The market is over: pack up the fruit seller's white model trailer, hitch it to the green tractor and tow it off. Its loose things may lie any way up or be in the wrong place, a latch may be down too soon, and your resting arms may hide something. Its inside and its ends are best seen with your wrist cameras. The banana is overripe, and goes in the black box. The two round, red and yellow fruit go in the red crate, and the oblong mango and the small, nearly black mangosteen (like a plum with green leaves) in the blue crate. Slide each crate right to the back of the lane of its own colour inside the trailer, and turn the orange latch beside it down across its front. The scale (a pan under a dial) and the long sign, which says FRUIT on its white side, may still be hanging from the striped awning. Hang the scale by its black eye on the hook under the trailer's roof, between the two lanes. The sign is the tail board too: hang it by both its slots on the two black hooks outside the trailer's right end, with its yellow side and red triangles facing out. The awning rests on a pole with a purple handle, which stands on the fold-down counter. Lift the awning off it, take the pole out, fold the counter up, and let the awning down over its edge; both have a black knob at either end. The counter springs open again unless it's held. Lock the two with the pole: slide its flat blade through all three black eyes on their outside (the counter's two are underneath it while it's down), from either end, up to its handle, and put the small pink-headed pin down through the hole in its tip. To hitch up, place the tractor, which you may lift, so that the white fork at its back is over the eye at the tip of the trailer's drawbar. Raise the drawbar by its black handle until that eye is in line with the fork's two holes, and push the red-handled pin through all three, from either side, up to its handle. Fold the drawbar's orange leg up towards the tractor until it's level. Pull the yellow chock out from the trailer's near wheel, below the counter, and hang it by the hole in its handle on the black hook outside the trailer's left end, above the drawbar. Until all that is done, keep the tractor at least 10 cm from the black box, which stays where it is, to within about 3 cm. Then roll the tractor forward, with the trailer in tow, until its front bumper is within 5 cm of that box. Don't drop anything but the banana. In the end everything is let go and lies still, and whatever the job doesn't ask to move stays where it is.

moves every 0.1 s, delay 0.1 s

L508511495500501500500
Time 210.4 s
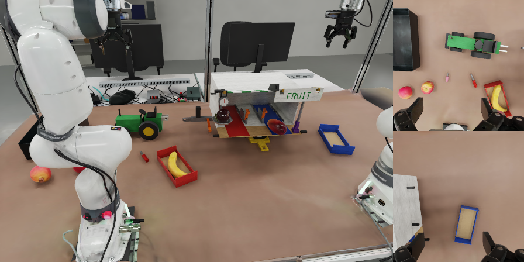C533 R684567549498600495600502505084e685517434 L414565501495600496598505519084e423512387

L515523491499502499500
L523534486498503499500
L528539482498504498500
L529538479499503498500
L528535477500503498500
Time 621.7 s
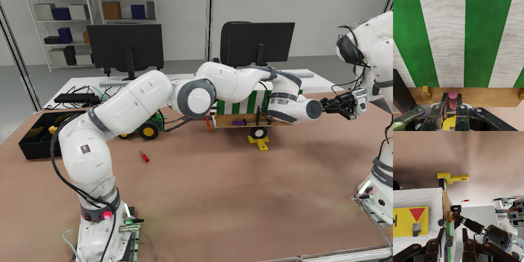C533 R652631503405531493506497400025e651534448 L601640502495553585600499507013e493573411

L501502500
hold
hold
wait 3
L500500500500500500514
L500500500500500500511
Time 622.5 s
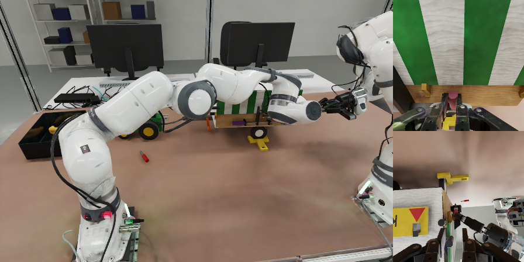C533 R652631503405531493506497400025e651534448 L601640502495553585600499507013e493574411

L500500500500500500511
hold
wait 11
L501493489
L502486478
L502477464
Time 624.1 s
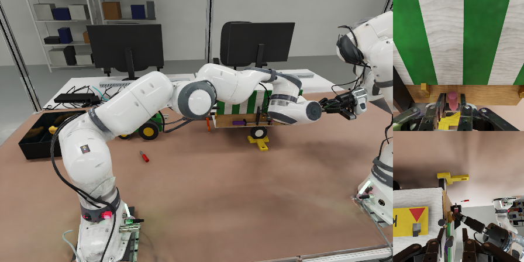C533 R652631503405531493506497400025e651534448 L602640500495553585600499506024e494572410

L500470453
L493469451
L487471454498498502500
L473480466496498503500
L462489477493498505500
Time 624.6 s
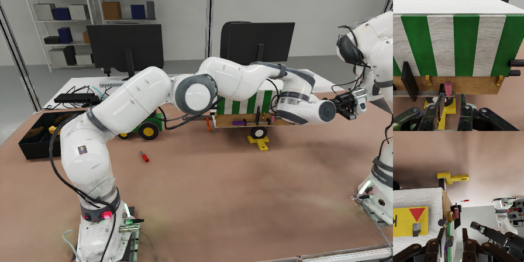C533 R652631503405531493506497400025e651534448 L605629486497550586600498505024e492564406

L441498487489498507500
L425503492486497509500
L409505493483498511500
L400504491481499512500
L396504487480500511506
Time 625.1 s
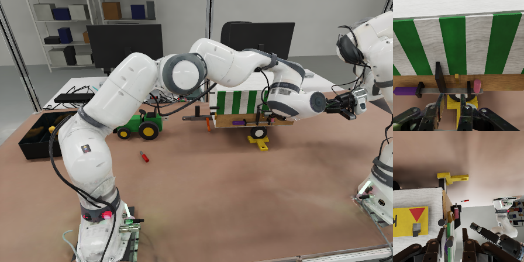C533 R652631503405531493506497400025e651534448 L584631487488560579599507510024e482549408

L394505483480500511506
L394506480481500510508
L395508478481499509500
L397510476481499507500
L399511476481499506500
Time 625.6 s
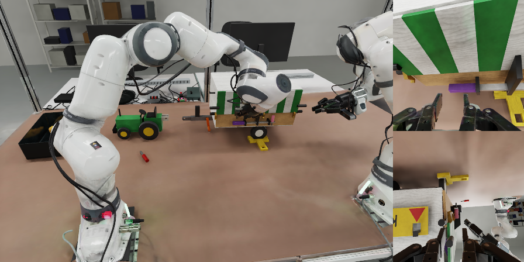C533 R652631503405531493506497400025e651534448 L550634488478574563597520511032e463532410

L400512475481498504505
L400513475481497503505
L402514474482497501507
L403514474482496500500
L404515474483495499505
